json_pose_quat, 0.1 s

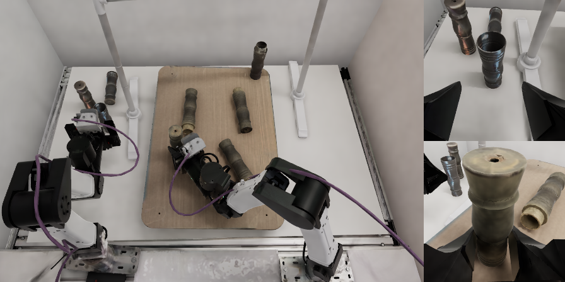R 305 114 150, 79 61 5, 61 -79 1, 38. L 370 366 119, 97 17 -15, 17 -99 0, 78. Camera -141 -3 961, 50 1 -87, 5 -100 1
{"right": {"position": [0.305, 0.114, 0.150], "rotation": [0.231, -0.650, -0.228, -0.687], "gripper": 0.038}, "left": {"position": [0.370, 0.366, 0.119], "rotation": [0.055, -0.757, -0.064, -0.648], "gripper": 0.078}}

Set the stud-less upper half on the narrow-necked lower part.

{"right": {"position": [0.304, 0.114, 0.159], "rotation": [0.235, -0.646, -0.224, -0.691], "gripper": 0.000}, "left": {"position": [0.370, 0.366, 0.120], "gripper": 0.077}}
